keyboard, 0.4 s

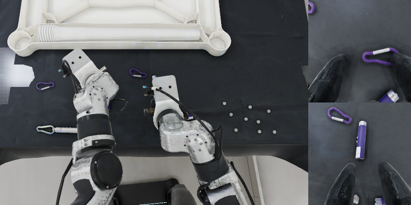R 36 678 189, -10 78 62, 98 -1 18, 26. L -148 705 245, -33 88 35, 75 1 67, 57. Camera 719, 3 96 26, 100 -3 0

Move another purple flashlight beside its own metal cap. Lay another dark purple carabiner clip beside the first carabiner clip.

R> a4 f2 w1 e4
